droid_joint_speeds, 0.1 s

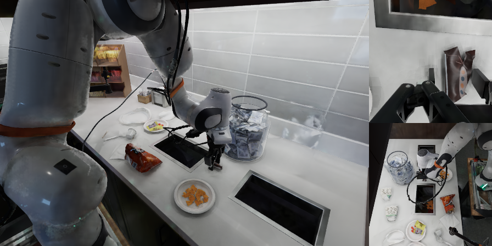R joints 18 25 -16 -131 14 155 73, 527 -1 13, 0 -1 -100, 99 11 0, 54. Camera 16 -346 574, 60 62 -50, 72 -70 -1

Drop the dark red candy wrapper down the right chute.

[-0.02, -0.01, 0.02, -0.01, 0.00, 0.01, 0.00, 0.84]
